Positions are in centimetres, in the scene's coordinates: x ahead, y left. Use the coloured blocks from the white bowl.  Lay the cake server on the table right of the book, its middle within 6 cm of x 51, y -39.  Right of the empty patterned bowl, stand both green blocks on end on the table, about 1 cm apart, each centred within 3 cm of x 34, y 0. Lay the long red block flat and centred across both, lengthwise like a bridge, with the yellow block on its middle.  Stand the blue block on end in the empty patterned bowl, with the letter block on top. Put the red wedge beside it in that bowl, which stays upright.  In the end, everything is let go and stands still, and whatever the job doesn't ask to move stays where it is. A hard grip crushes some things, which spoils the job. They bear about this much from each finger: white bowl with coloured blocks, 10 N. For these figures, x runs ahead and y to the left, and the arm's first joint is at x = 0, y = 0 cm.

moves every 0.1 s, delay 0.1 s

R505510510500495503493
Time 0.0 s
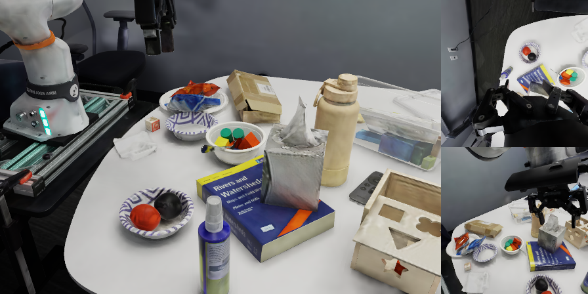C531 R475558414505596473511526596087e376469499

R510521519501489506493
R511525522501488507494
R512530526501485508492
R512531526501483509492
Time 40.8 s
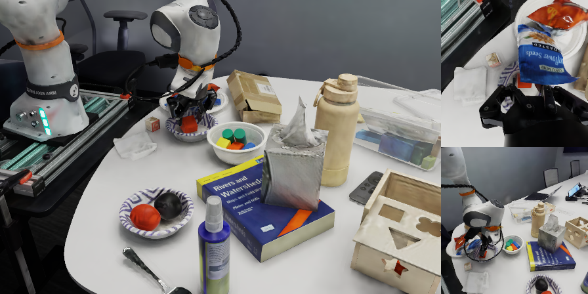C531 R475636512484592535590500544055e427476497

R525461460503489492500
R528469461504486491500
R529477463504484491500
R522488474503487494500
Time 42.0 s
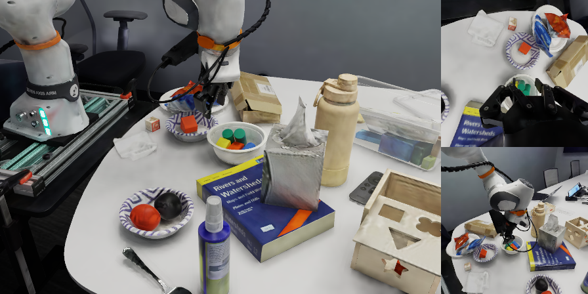C531 R494615485492592538556473578055e418472490

R525507489505473487500
R525507491506474487500
R525508493506474487500
R525508495507475486500
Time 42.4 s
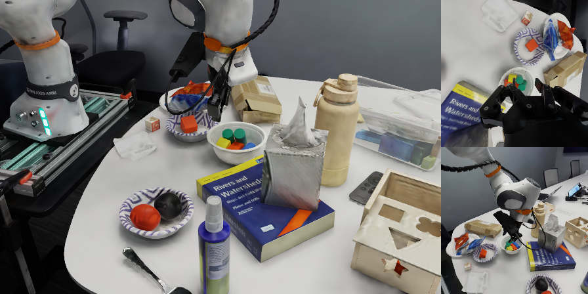C531 R498615480493592539530465589055e421474488

R526509496507475486500
R526509497507475486500
R526509497507474486500
R526509498507474486500
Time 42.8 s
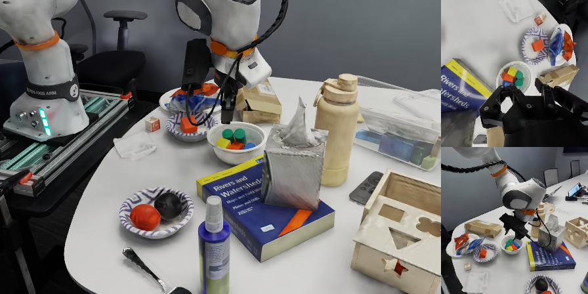C531 R502615478493591542502458591055e424475486

R522509499506482489500
R522509500506483490500
R521509500506484490500
R521509500506484490500
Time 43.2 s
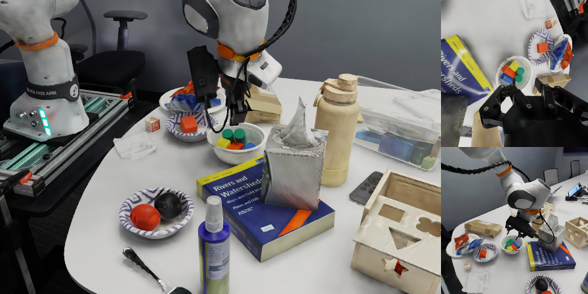C531 R505615477493589544480455587055e427477485

R521509500506484490500
R521509500506484489500
R522509500506483489500
R519509501505488491500
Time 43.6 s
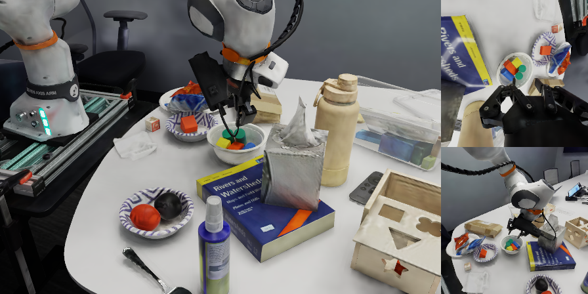C531 R508614475493588546463455581055e429478483

R517509502504492494500
R515509504503496496500
R513509505503497497500
R512509505503498497500
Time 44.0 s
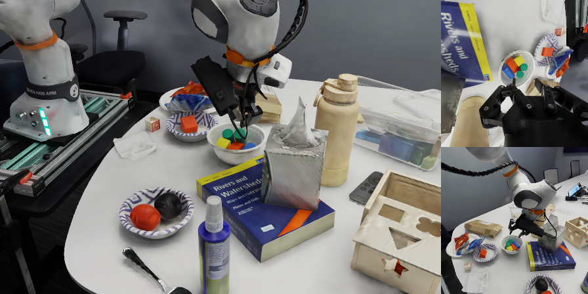C531 R509615475493588547456455578055e431479482

R512509504502498497500
R510508503502499498500
R508506501
R505504500
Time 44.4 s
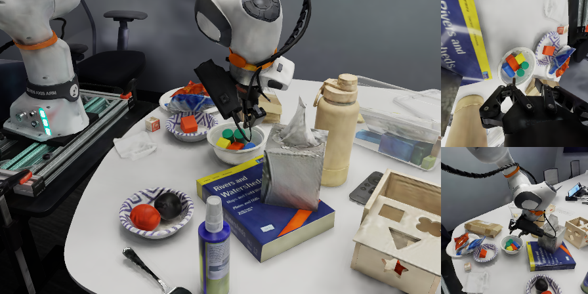C531 R511616476494587549454454576055e432480482

R502501500
R501499500
hold
hold
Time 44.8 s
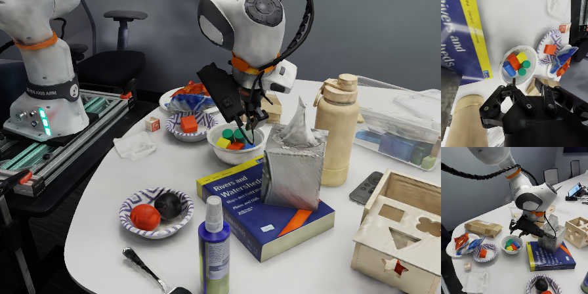C531 R513617476494587549454454576055e434481481

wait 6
R498510506499499499500
R497521512499497498500
R496521512499497498500
R495527513499496498500
R496528512499496498500
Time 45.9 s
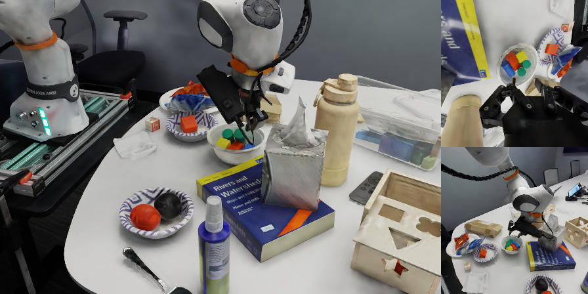C531 R512620479495587549452455575055e435482481

R497528511499496498500
R498522508499497499500
R499520507
R500518506
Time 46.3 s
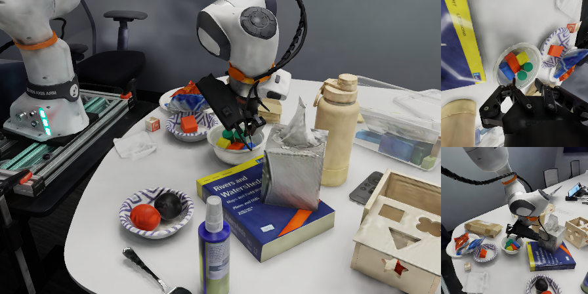C531 R511625482495587549449456574055e437483481

R499517506
R499516505
R499516505
R499516505
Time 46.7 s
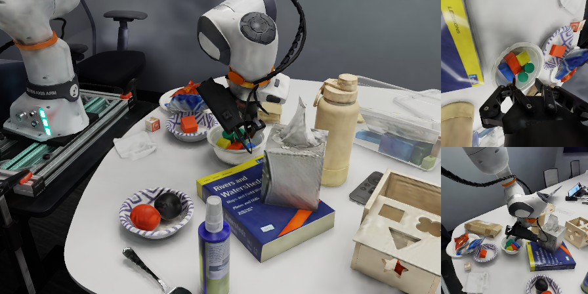C531 R511628483495587549449456574055e438484481

R499516506
R499515505
R499513504
R499511502
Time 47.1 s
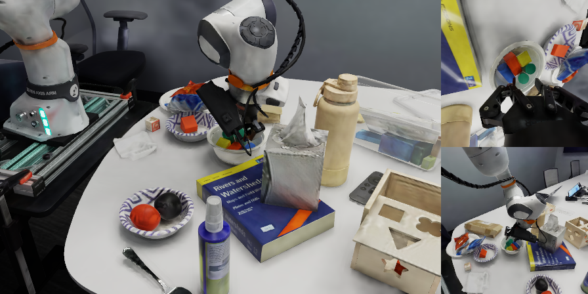C531 R511630485495587549449456574055e439485481

R499509501
R499508501
R499507501
R499505500
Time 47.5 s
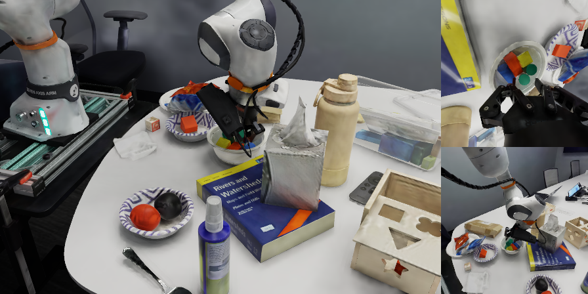C531 R511632485495587548448456574055e440486481

R499502499
hold
R500499498
hold
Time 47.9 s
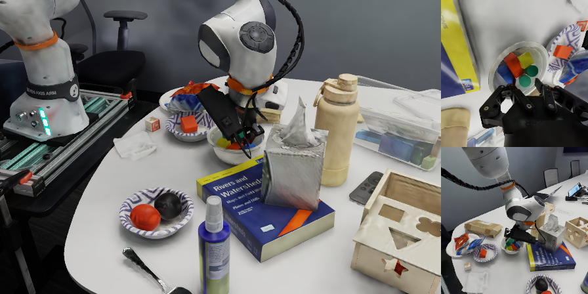C531 R511633485494588548448456574055e441486481

hold
hold
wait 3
R500499500501500500460
R500499500501500500460
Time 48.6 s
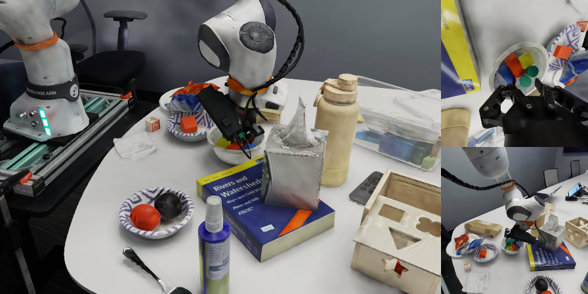C531 R511633485494588548448456574054e441486481

R500499500501500500460
R500499500500499500460
R500499500500499500468
R500499500500500500471
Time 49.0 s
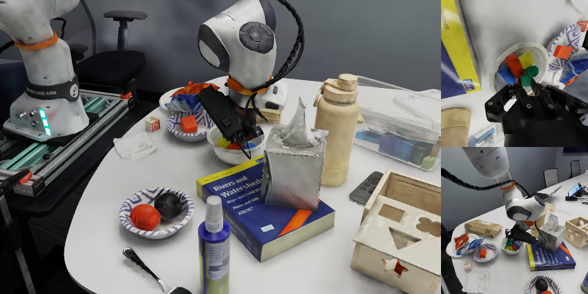C531 R511633485494588548448457574029e441486481

R502484498500500500471
R505470495500500500471
R501453494
R494441494
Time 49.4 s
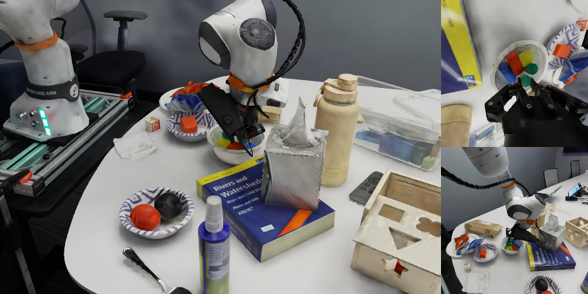C531 R512630484496588548447457573029e439485482

R480434495
R468431497499500503490
R455445497496501504490
R447460495493502505490
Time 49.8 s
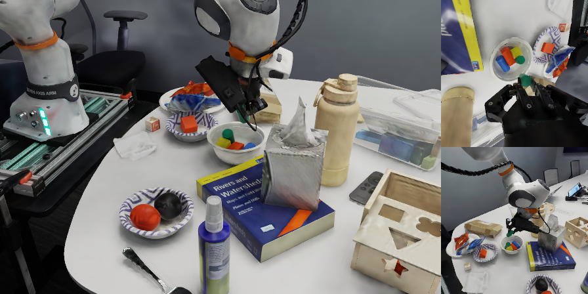C531 R511612483496587549446457572029e429478485

R442482493486505507490
R439498491480506509490
R443512490477507509490
R447520490475507508490
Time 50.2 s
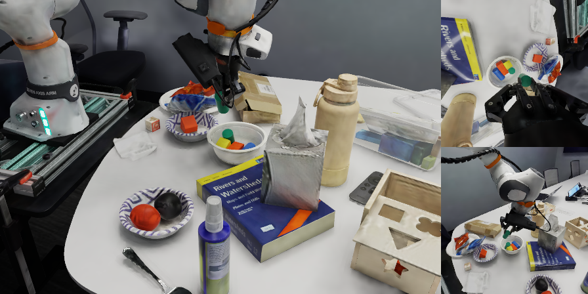C531 R497606480491592539451462579029e415471489

R459519493479506506490
R462520492479506505490
R463521490479506505490
R468518490481505503490
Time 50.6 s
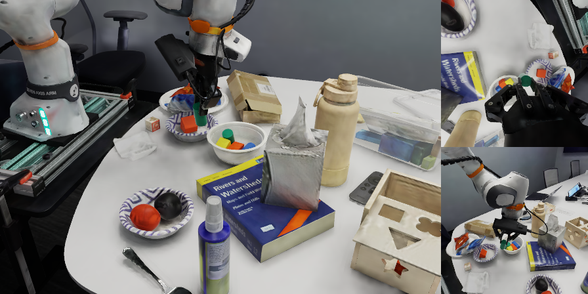C531 R484612477485597520457476587029e409469492

R468518491481505503490
R470516491482505503490
R472515492483505502490
R479511493486504501490
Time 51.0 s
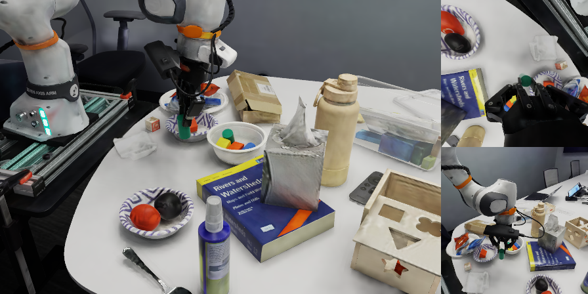C531 R475619474480598504462489592029e408469493

R484511494489503500490
R489510494491503500490
R491510494493503499490
R494510495494502499490
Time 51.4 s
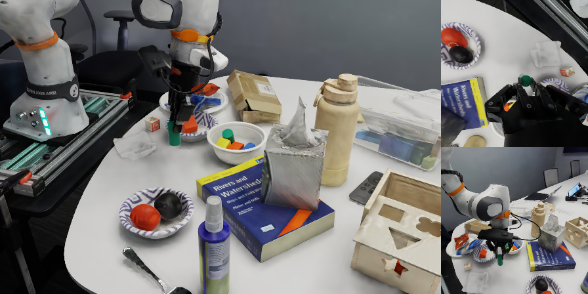C531 R469622473478597495464497593029e408469493

R495511496494502499490
R496512496495501499490
R496512497495501500490
R496512497495502500490
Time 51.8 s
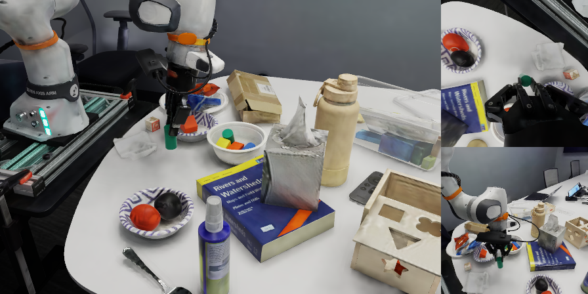C531 R467624472477597491465500594029e409469493

R498510498496502499490
R500508498497501499490
R501506498
R502504498
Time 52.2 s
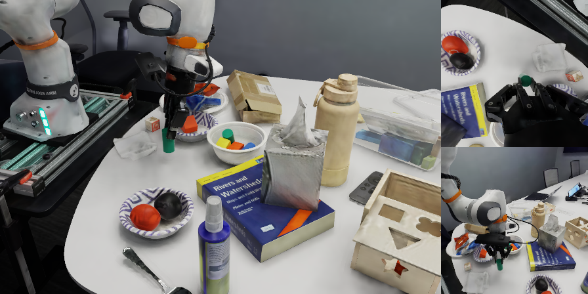C531 R466626472476596489466502594029e411470492

R502503498
R503503498
R502503499
R500502500
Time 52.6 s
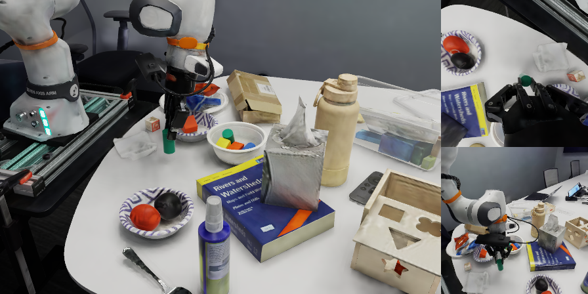C531 R466627472477596488466504594029e411470492

hold
hold
hold
hold
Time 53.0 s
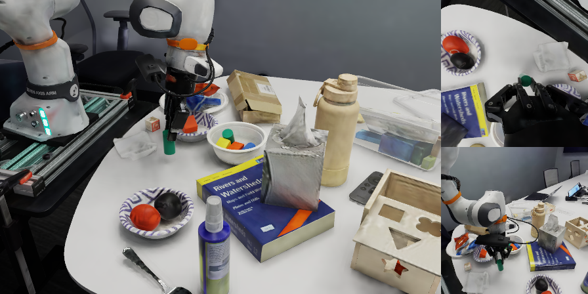C531 R466627472477596487466504594029e412470492

R500506500501500500490
R501511500
R501513500502500500490
R501514500
R501513499
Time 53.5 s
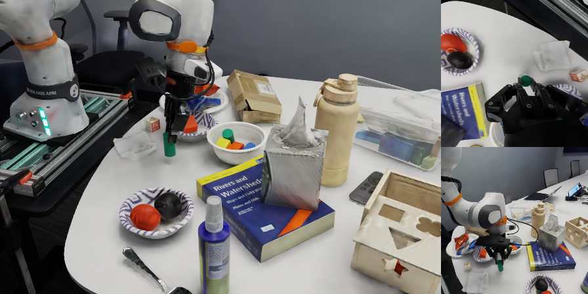C531 R466629472478597488466503594029e414471491

R502512499502500501490
R502509498
R503509497
R504509497
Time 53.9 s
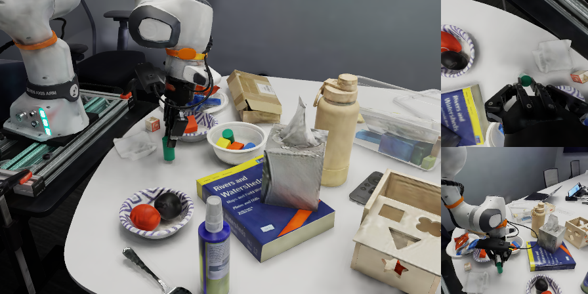C531 R466633473477597490466502594029e417472490

R505507496
R505505496
R505503495
R505502495
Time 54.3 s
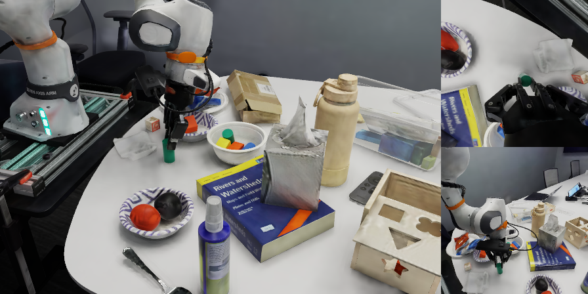C531 R466634473477597491466501594029e419473489

R505501495
R504501496
R502501498
hold
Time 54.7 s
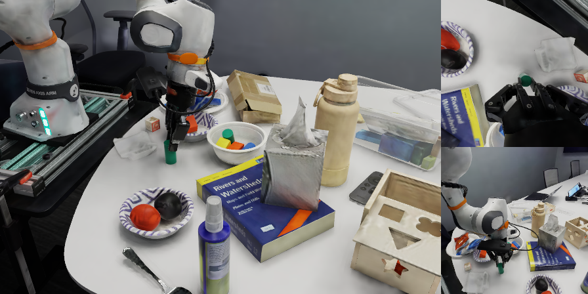C531 R467635472477597491467501594029e420473488

hold
hold
hold
hold
hold
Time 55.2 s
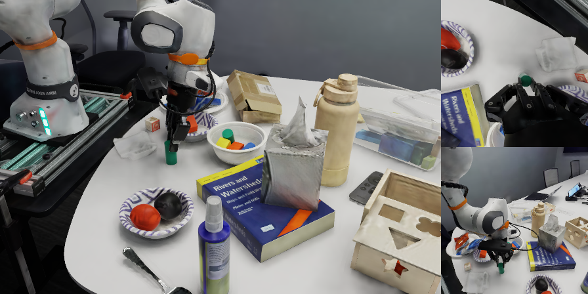C531 R467635472477597490467501594029e420473488

hold
hold
R499500501500500501517
R499500501500500501517
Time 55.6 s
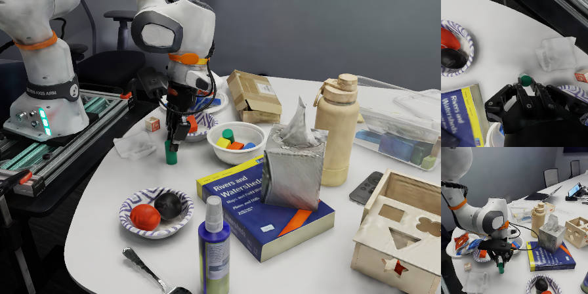C531 R467635472477597490466501594029e420473488

R499500500500500501517
R499499500500500501510
R500498499
R501497499
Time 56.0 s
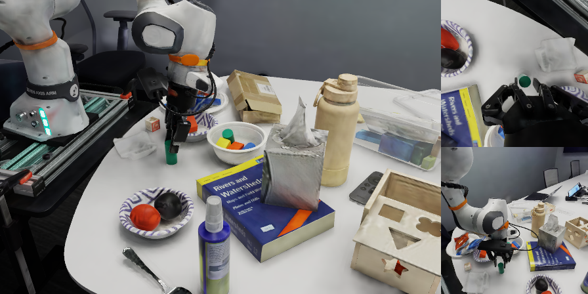C531 R467635472476597490466501594046e421473488

R501497499
R500498500
hold
hold
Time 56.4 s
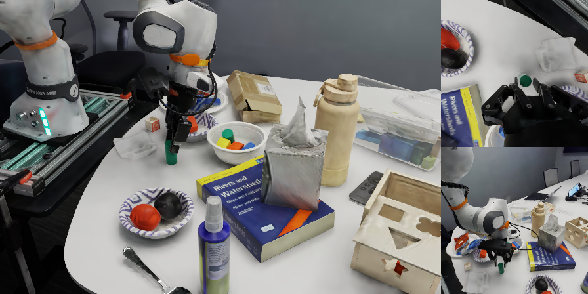C531 R467635472476597490466501594046e421473488

hold
hold
hold
hold
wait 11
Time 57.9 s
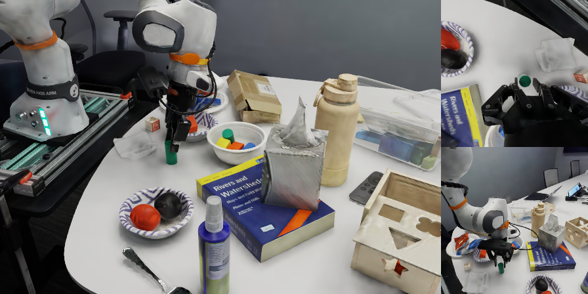C531 R467635472476597490466501594046e420473489

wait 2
R502484500
R503469500
R520459502503494496500
R536455503506489493500
R545462504508485491500
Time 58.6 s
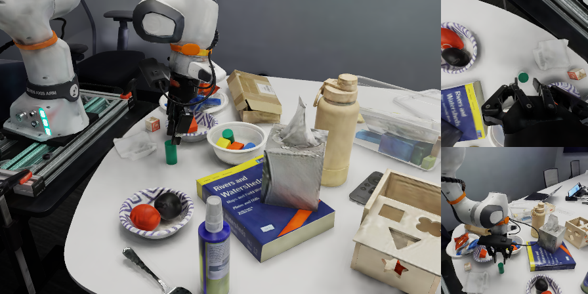C531 R469628473478597492464499593046e415471491

R549470505510483491500
R539483505508486493500
R536490506509485493500
R536494507511482493500
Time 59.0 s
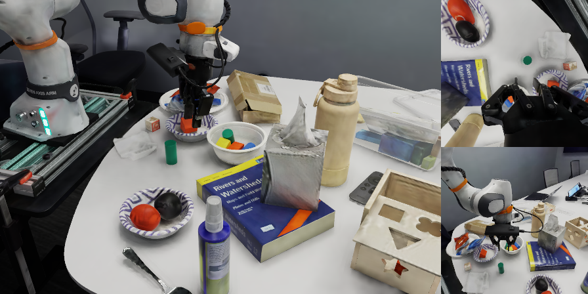C531 R481618474488599499450495587046e408469494

R538496507512480491500
R539498506513480490500
R530503503509485492500
R528506501508486493500
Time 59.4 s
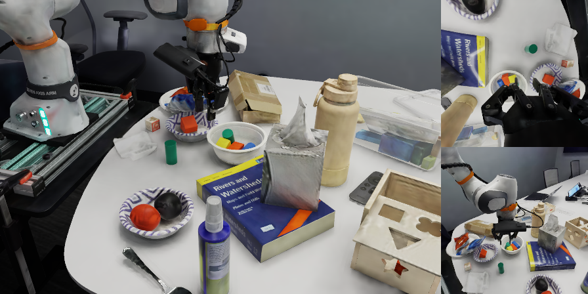C531 R490615478497599510434490575046e409469494

R526508500507487493500
R527507499507488493500
R522508496505492495500
R520508495504493496500
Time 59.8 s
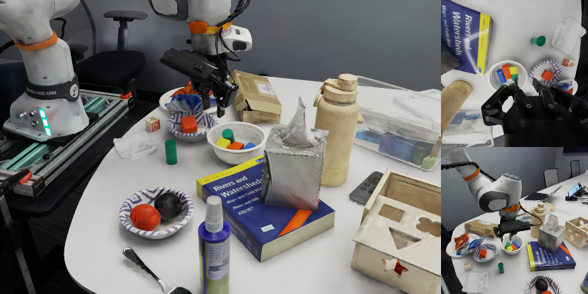C531 R495614480502598518424489564046e411470493

R518508495504493496500
R518508495504493496500
R518507495504493497500
R518507495505493497500
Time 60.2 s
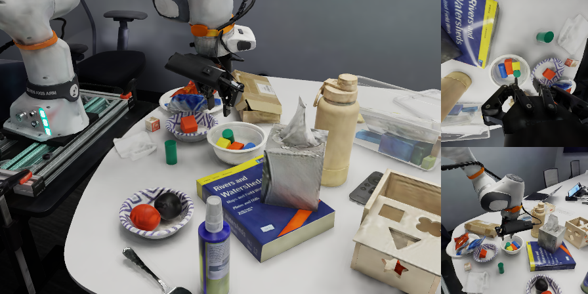C531 R498614481505597523419491558046e413470492

R517507495505494498500
R513508495503496499500
R510508494
R508508495
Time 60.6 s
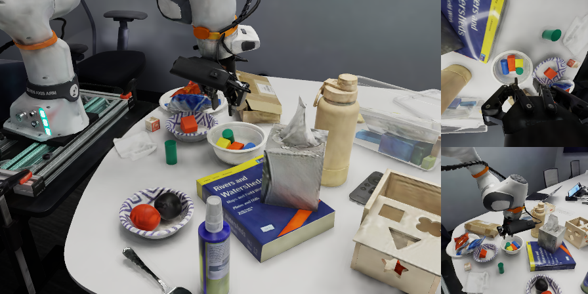C531 R500614481507596526415492553046e414471491

R507508495
R507507495
R506507496
R504506496
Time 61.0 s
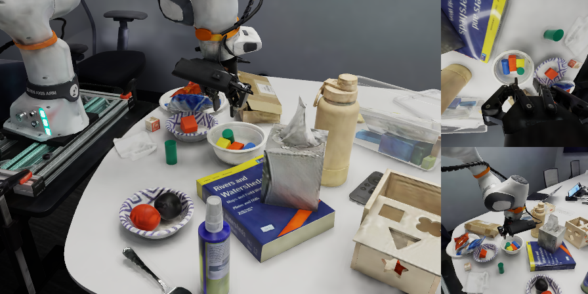C531 R501615480507596527415492552046e416471491

R502503497
R501501499
hold
R499498501
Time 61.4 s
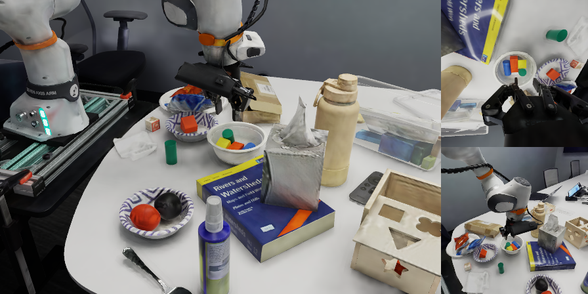C531 R503616479506596527415491552046e418472489

R498498501
R498498501
R498498501
R498498501
R498498501
R498498501
R498498501
R499511504503499499500
R499523508507498499500
R499524507506498499500
R500531506507497500500
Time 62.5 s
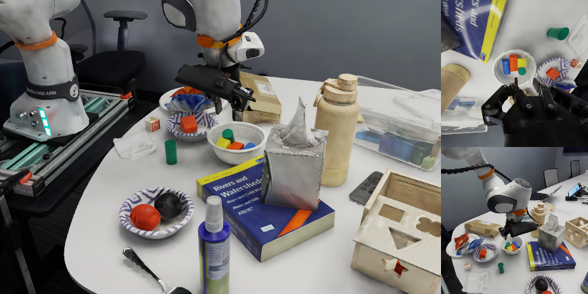C531 R502617481507595531414490551046e419473489

R503532505507498500500
R506531504507498499500
R508525502505499499500
R509522502504499499500
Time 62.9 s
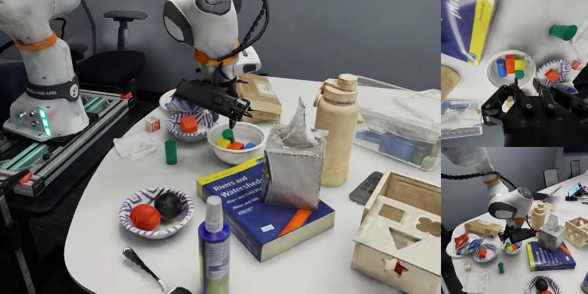C531 R501624483506593537413487548046e424475487

R509519502
R509518502
R508517502
R508517501
